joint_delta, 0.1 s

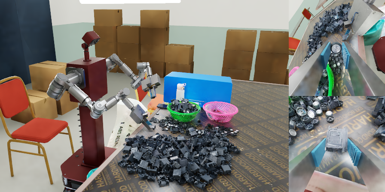R joints -37 90 24 -83 13 81 58, 508 -59 35, 66 13 -74, 17 -99 -2, 41. L joints -130 -76 130 -116 -47 76 38, 482 98 206, 39 -71 -58, -86 -6 -50, 23. Camera 1034 -1616 863, -32 88 -34, 94 34 0

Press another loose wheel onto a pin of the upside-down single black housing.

R490500494508490486504459 L500500500500500500500477
